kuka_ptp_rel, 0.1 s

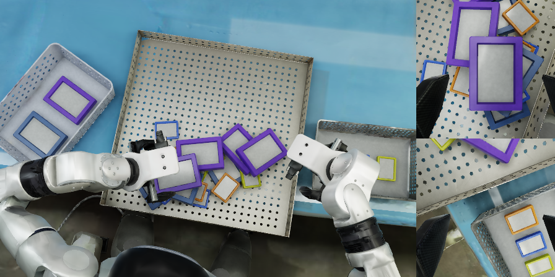R joints -59 -71 48 -7 8 50 77, 287 -212 106, 8 17 -98, 96 -28 3, 85. L joints -45 65 -27 -41 -88 74 6, 215 65 114, 25 -49 -83, -90 -44 0, 85. Camera 135 -35 966, 19 5 -98, 25 -97 0

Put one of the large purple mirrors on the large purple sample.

R: PTP_REL {A1 -1.52, A2 -1.46, A3 2.40, A4 0.23, A5 2.36, A6 -1.17, A7 -0.88}
L: PTP_REL {A1 -1.10, A2 -0.28, A3 -2.08, A4 0.24, A5 -0.18, A6 -0.36, A7 1.24}
